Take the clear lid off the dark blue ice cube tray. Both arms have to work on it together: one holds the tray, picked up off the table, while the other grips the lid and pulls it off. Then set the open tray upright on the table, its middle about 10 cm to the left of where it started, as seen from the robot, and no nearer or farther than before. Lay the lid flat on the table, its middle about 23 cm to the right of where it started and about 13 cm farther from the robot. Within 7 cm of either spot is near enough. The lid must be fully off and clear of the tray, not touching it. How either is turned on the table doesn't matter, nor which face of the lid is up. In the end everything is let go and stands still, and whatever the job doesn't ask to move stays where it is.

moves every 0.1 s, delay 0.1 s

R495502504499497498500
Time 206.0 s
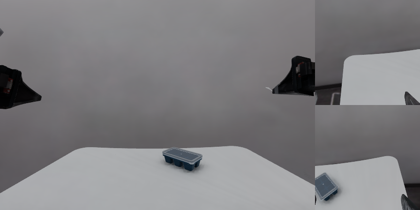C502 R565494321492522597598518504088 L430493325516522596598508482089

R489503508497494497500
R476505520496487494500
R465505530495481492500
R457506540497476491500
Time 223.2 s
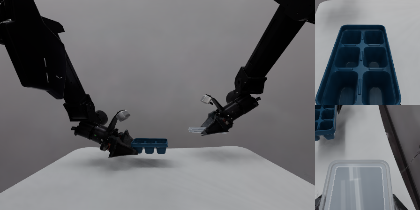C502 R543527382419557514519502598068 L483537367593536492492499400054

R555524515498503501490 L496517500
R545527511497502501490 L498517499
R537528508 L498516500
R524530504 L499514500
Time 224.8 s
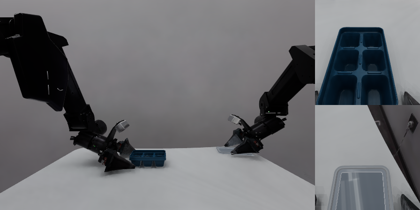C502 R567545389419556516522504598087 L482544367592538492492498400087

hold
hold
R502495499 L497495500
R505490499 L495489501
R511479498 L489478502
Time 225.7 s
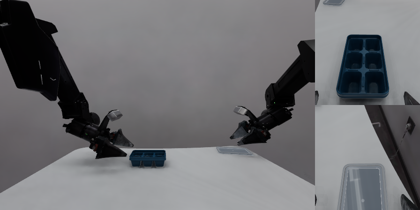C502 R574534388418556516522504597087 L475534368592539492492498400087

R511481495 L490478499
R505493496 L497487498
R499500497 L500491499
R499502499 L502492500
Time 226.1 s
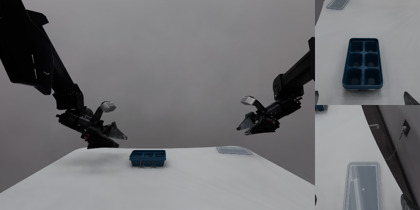C502 R579527387418555517523504597087 L471529368592539492492498400087

L502493500
L502493500
L502493500
L501495500
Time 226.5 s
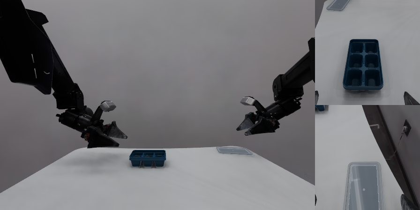C502 R578527387418555516522504597087 L471528368592538492492498400087

L501497500
hold
hold
hold
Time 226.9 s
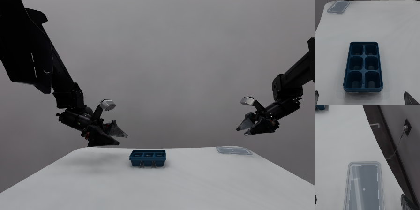C502 R578527387419556516522504597087 L471527368592538492492498400087

hold
hold
hold
hold
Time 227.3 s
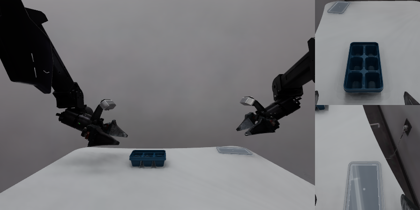C502 R578527387419556516522504597087 L471527368592538492492498400087

hold
hold
hold
hold
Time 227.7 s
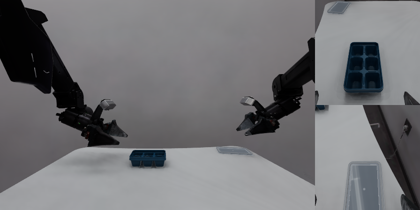C502 R578527387419556516522504597087 L471527368592538492492498400087

hold
hold
hold
hold
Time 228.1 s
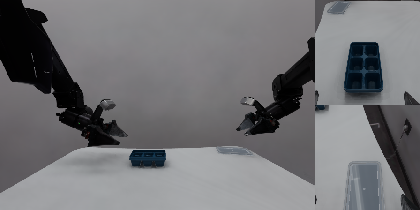C502 R578527387419556516522504597087 L471527368592538492492498400087

done
